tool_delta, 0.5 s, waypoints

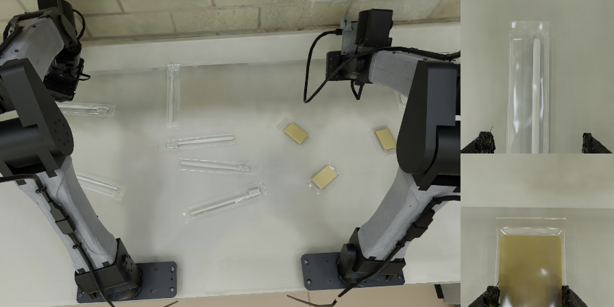R 259 642 508, -3 79 62, 100 0 4, 34. L -424 623 431, -51 86 5, 10 0 100, 47. Camera 702, -2 92 39, 100 2 0

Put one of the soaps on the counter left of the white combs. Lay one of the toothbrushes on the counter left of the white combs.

R498499533500500500466 L486498510499493501501
